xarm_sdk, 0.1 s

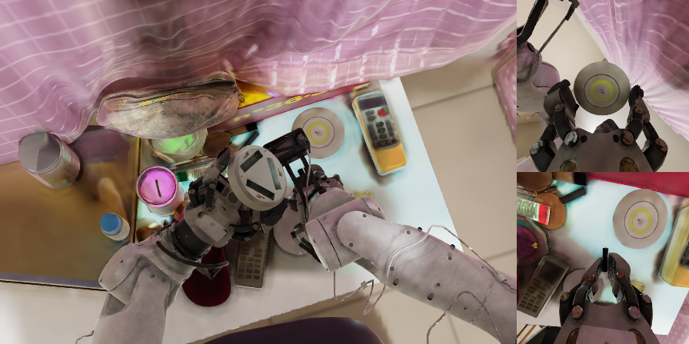R 414 -139 30, 51 8 -86, 26 -96 6, 9. L 390 -50 263, 39 -81 44, 71 57 41, 94. Camera 186 -8 1288, 20 -4 -98, -21 -98 0
right.set_servo_cartesian([413.6, -139.1, 29.8, 176.1, -30.7, 16.9])
right.set_gripper_position(65)
left.set_servo_cartesian([389.9, -49.5, 263.3, 43.0, 52.7, -14.4])
left.set_gripper_position(666)

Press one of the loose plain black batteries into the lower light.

right.set_servo_cartesian([413.0, -140.4, 81.5, 182.9, -32.3, 11.9])
right.set_gripper_position(0)
left.set_gripper_position(386)
